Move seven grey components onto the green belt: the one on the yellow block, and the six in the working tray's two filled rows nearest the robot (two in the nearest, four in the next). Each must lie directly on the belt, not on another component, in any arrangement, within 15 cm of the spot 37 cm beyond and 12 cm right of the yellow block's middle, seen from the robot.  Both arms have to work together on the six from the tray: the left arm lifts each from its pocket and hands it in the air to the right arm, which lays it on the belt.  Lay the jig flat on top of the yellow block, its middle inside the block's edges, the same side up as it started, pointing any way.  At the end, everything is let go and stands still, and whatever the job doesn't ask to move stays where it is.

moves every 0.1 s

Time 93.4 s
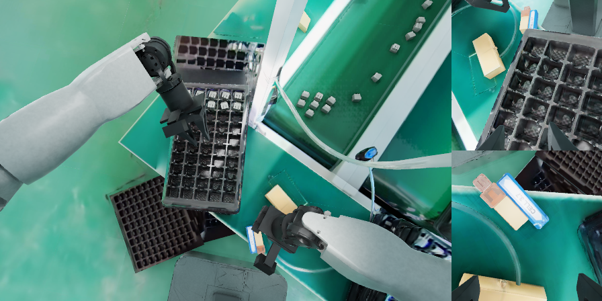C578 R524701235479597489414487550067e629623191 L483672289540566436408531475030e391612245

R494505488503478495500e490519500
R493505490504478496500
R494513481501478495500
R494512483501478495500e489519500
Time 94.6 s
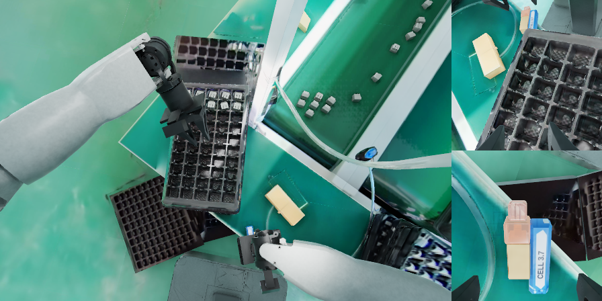C578 R519715225501600492401500484067e618640190 L483672289540566436408531475030e391612245

hold
R500498503
R500499502
hold
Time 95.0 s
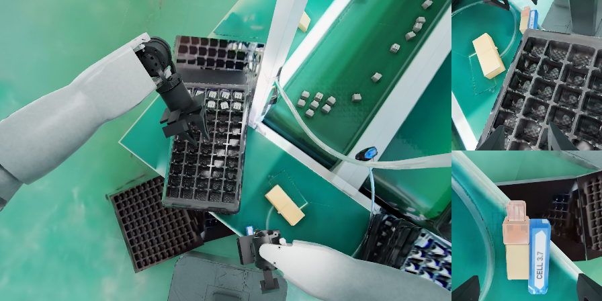C578 R519714225501600492401500484067e618640190 L483672289540566436408531475030e391612245

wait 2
R500511504497499500500
R500522506493499499500
R500532505494500499500
R498536500497500499500e486524490
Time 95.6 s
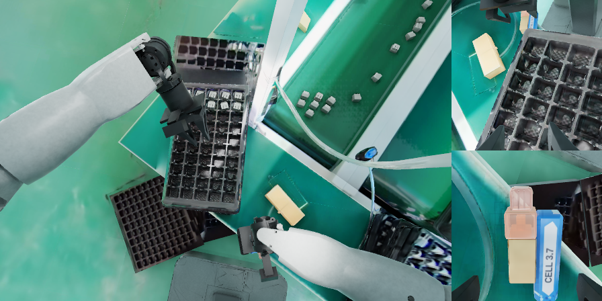C578 R520722230502599488401500483067e615642192 L483672289540566436408531475030e391612245

R500531496e489525485
R499528489497500500500
R499517491497499500492
R499506496499500500492
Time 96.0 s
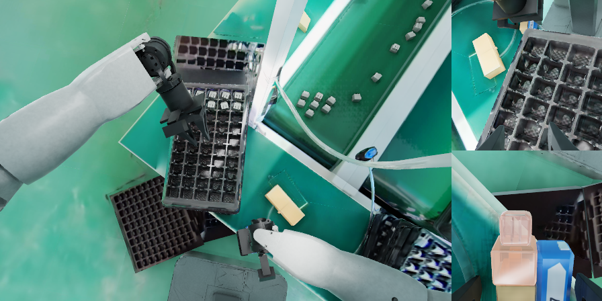C578 R520731227503599485402500482062e612649188 L483672289540566436408531475030e391612245

R499500500500500501485
R500500500500500500485
R500501499500500500485
R500501499500500500485
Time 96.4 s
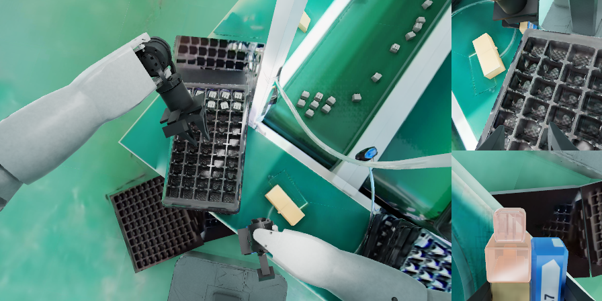C578 R519730227502599486402499483042e612649188 L483672289540566436408531475030e391612245

R500501499500500500485
R501501499500500500485
R501501499500500500492
R500500500500500500492
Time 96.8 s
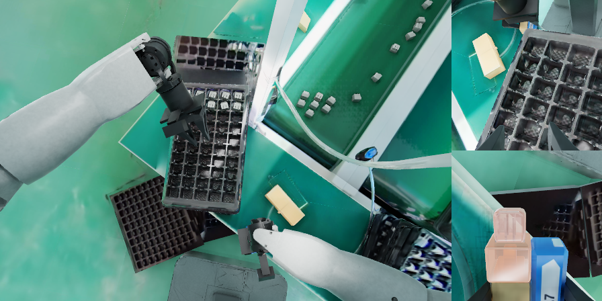C578 R519730227502599486402499483042e612648188 L483672289540566436408531475030e391612245

R502486502500501500492
R504472504
R514461516500506500490
R526457532502512500490
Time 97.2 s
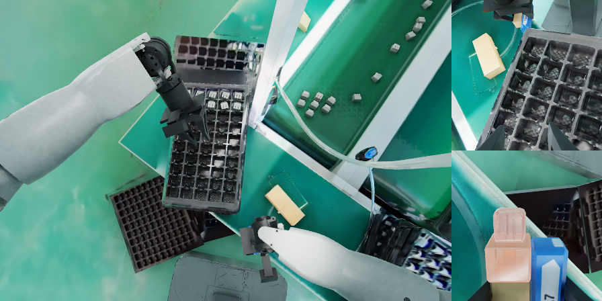C578 R521720230501599485401499487042e615645189 L483672289540566436408531475030e391612245

R537468542502516500490
R544481543501517499490
R540495537500516499490
R533502532500514500490
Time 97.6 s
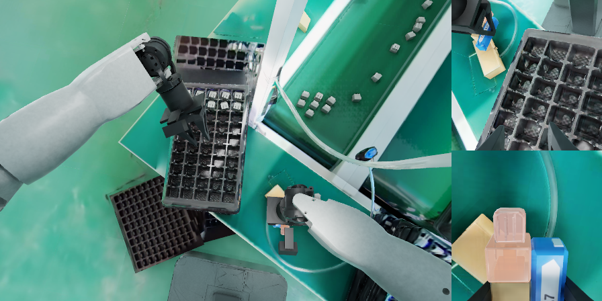C578 R537713247499599488400500509042e621637189 L483672289540566436408531475030e391612245

R521509520500510501490
R513513511500506500490e502497501
R505509503e501497502
R501503500
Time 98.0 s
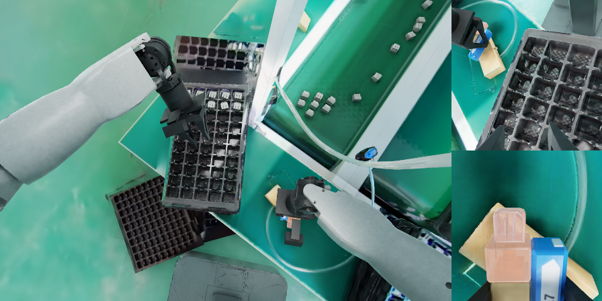C578 R542718250498599487401501516042e622637188 L483672289540566436408531475030e391612245

R498498502
R498496503
R498497502
R499499501
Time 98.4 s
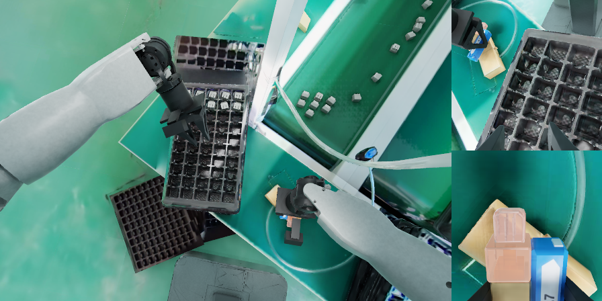C578 R542717251498599488401500517042e622637188 L483672289540566436408531475030e391612245

hold
hold
R499505504
R499509508
R499512507
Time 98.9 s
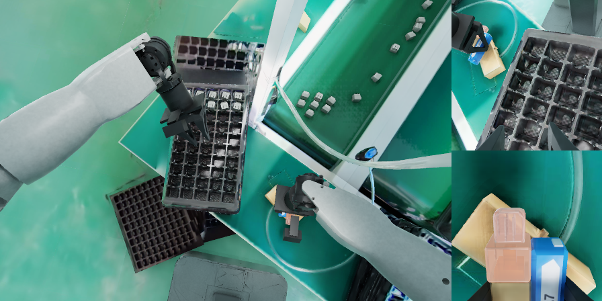C578 R541719253498599488401500517042e621637189 L483672289540566436408531475030e391612245

R500513503
R501512500
R501511499
R500510498
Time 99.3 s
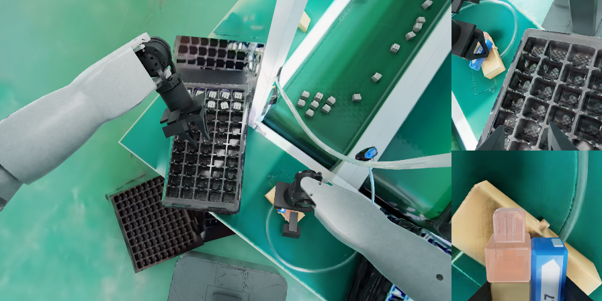C578 R542721255498599489402500517042e620638190 L483672289540566436408531475030e391612245

R500508497
R500504498499500500522
R501503498499500500522
R501502498499500500516
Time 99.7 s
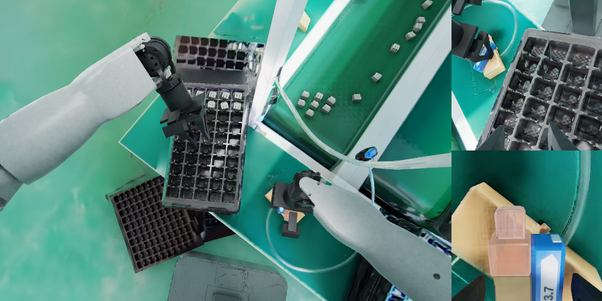C578 R542723255498599488402500517060e619639190 L483672289540566436408531475030e391612245

R501502498
R500502498
R501502499
hold
R500491498
R499481498
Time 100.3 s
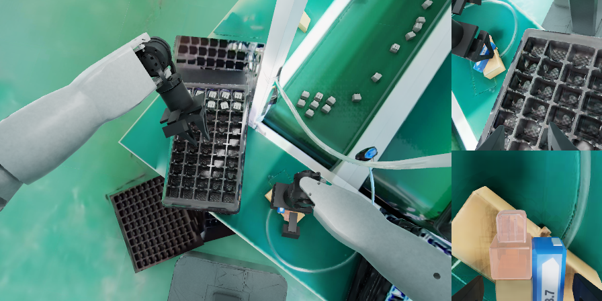C578 R541722253498599486401500517061e620638190 L483672289540566436408531475030e391612245

R500475497
R502472499
R504475501
R503481500
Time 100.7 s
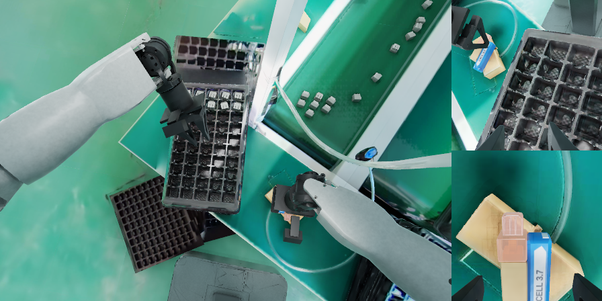C578 R540713252497599487401499517061e622636190 L483672289540566436408531475030e391612245

R502491499
R502497500
R502499500
R502499501
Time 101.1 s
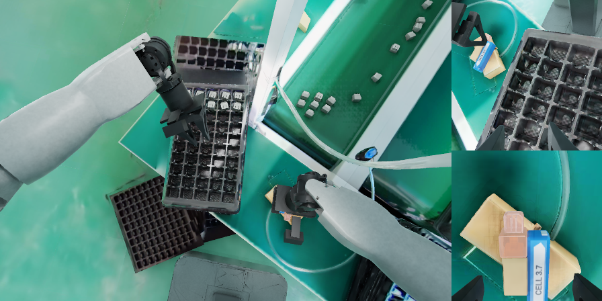C578 R541711252497599487401499517061e623635190 L483672289540566436408531475030e391612245

R502499501
hold
hold
hold
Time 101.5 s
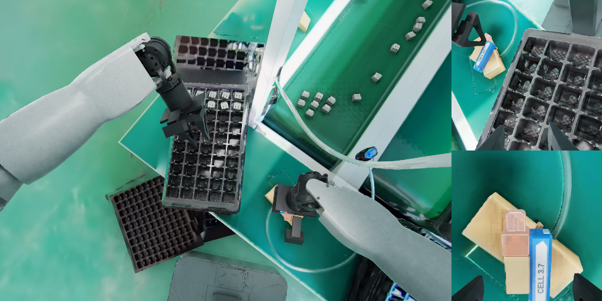C578 R541711252497599487401499517061e623635190 L483672289540566436408531475030e391612245

hold
hold
hold
hold
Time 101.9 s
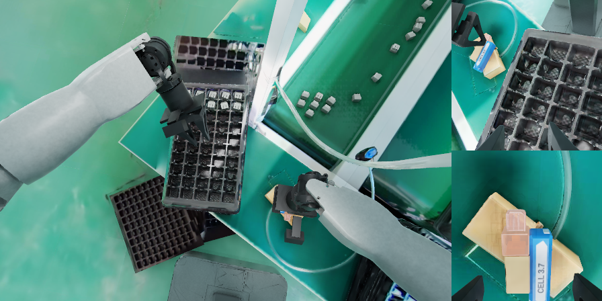C578 R541711252497599487401500517061e623635190 L483672289540566436408531475030e391612245

hold
hold
hold
hold
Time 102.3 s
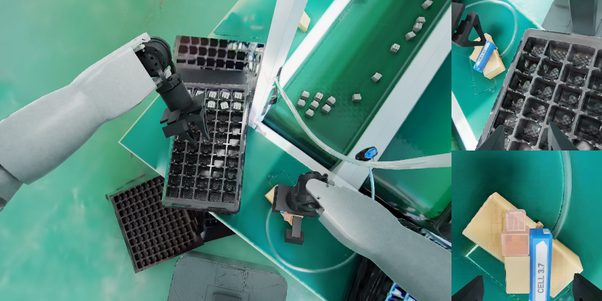C578 R541711252497599487401500517061e623635190 L483672289540566436408531475030e391612245

done
